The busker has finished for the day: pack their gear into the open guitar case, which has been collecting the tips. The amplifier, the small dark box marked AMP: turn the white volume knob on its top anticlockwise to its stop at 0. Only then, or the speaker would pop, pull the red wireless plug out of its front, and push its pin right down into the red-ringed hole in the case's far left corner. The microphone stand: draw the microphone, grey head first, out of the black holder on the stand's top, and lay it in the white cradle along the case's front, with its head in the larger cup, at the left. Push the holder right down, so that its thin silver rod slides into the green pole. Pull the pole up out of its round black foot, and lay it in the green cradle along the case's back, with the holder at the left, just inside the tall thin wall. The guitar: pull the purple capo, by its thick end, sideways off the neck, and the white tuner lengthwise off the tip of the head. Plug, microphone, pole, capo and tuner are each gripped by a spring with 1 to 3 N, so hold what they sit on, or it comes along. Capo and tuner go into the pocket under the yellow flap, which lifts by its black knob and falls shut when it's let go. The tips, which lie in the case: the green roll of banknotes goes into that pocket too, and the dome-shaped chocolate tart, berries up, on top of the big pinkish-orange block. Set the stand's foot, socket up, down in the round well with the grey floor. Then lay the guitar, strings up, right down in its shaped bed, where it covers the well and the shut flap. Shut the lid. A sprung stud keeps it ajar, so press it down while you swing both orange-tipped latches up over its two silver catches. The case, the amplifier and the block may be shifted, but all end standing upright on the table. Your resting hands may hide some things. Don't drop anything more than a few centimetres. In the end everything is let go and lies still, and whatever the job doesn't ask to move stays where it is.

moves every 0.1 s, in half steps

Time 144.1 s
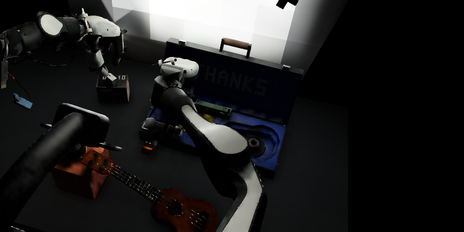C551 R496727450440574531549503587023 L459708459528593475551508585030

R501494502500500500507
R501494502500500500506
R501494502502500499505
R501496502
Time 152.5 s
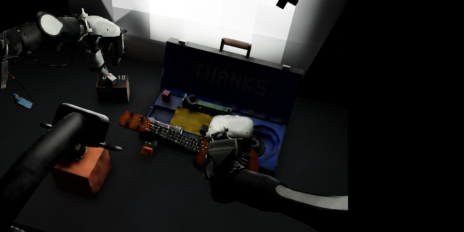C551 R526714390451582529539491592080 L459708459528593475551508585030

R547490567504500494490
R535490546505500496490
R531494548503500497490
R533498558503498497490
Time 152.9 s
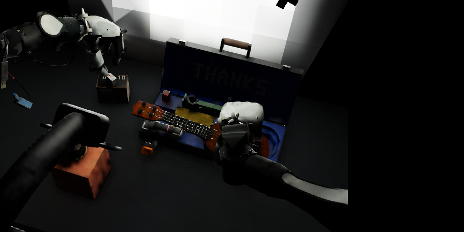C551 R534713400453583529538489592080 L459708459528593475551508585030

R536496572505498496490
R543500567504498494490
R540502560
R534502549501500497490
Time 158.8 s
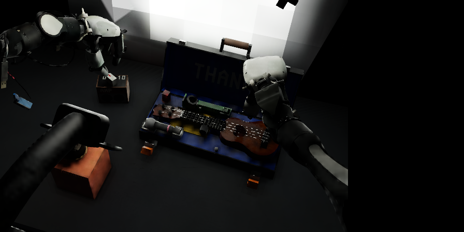C551 R548699427448578534516470594046 L459708459528593475551508585030

R524426568513482501490
R513436579504486499500
R497452581495494498500
R485464577494496502500
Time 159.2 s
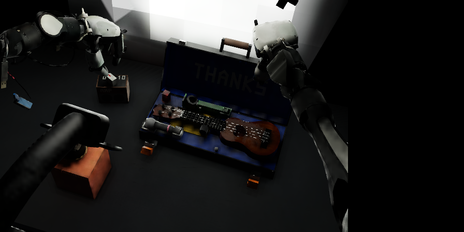C551 R552686441446577533510466594041 L459708459528593475551508585030

R486486546
R492500518
R498506501
R499506498
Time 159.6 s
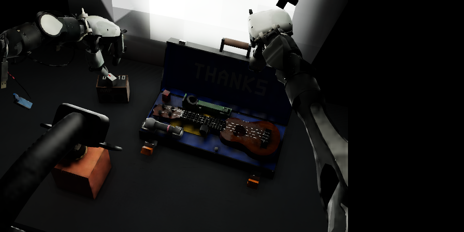C551 R549684446445577532509467594041 L459708459528593475551508585030

R499506498
R499506498
R499506498
R499504498
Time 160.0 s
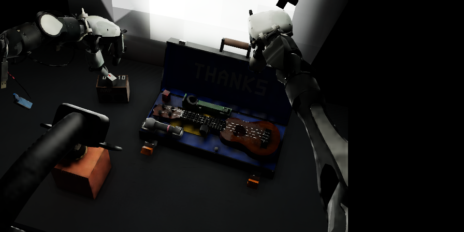C551 R549685445445577532509468594041 L459708459528593475551508585030

hold
hold
R494496530496504500500
R492496529493506498500
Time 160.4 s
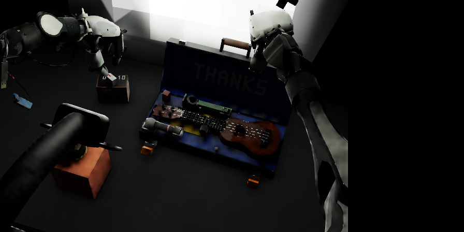C551 R550686446445577531510470595041 L459708459528593475551508585030

R490494519497508497500
R483490528495512493500
R484488541492516490500
R477484552492516490500
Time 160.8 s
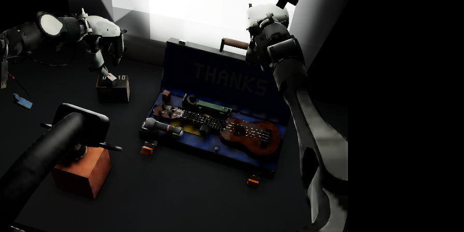C551 R550685451448580531518474595041 L459708459528593475551508585030

R478486538495508493500
R476498526497508497500
R485506521497510497500
R490508519496510495500
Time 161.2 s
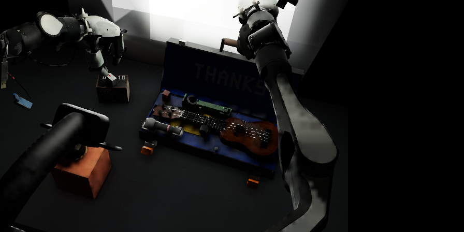C551 R546684458454582533524476594041 L459708459528593475551508585030

R489508517495508498500
R485508517495506498500
R484506515497506499500
R488506513497506497500
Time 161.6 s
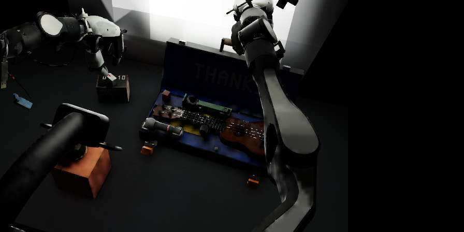C551 R545685460456583533528478593041 L459708459528593475551508585030

R490508513497506497500
R491504510
R493502505
hold
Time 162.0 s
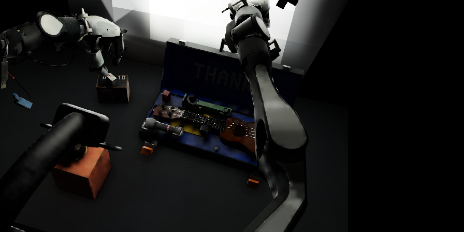C551 R543686462458584533530479593041 L459708459528593475551508585030

hold
hold
R491514505500500500492
R485530510499500498492
R479538512497498499494
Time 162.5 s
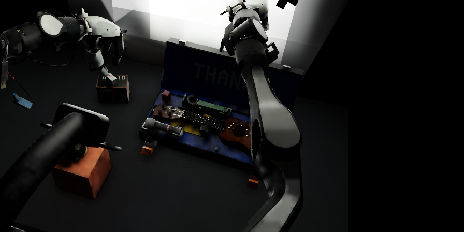C551 R543689463459585533531479593035 L459708459528593475551508585030

R475536514
R483516511
R491506505
R494504500501500502477
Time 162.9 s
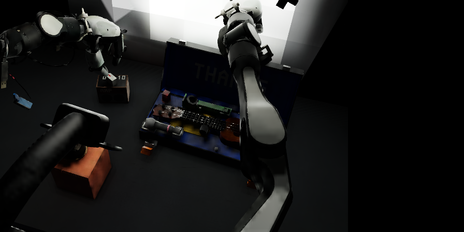C551 R540692464459585532530479593034 L459708459528593475551508585031

R496504500501500502477
R500502500500500500484
hold
hold
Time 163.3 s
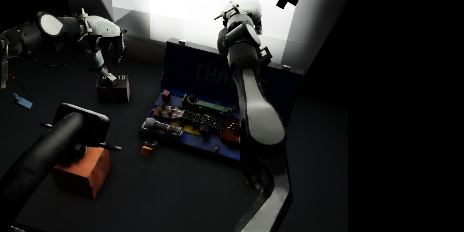C551 R540693464458585532531480593016 L459708459528593475551508585031

hold
R498498501500498500505
hold
R494486479504500499500
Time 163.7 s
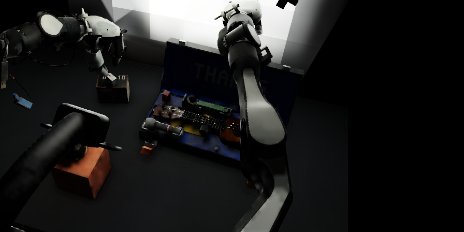C551 R540693464458585533531479593016 L459708459528593475551508585031

R490474457507502497500
R484470436509498495500
R478470425507498495500
R482476436505498496500
